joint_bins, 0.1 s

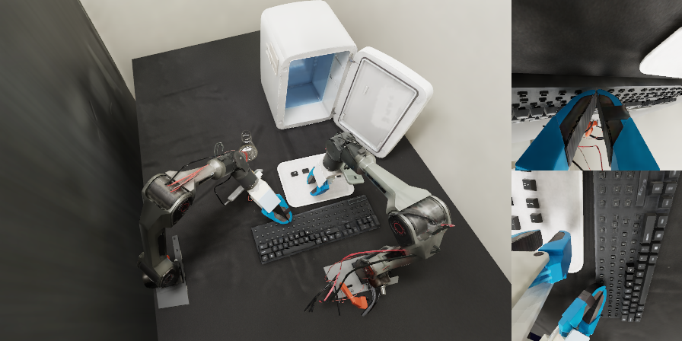R joints 7 90 -66 -1 67 -121, 284 -176 54, 4 0 -100, -97 -23 -4, 28. L joints 35 114 -70 -51 61 93, 173 -76 31, -40 -56 -73, 64 -74 22, 0. Camera -135 26 955, 48 0 -88, -2 -100 -2

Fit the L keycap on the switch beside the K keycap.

126 134 123 128 127 126 55 128 128 127 128 129 127 0
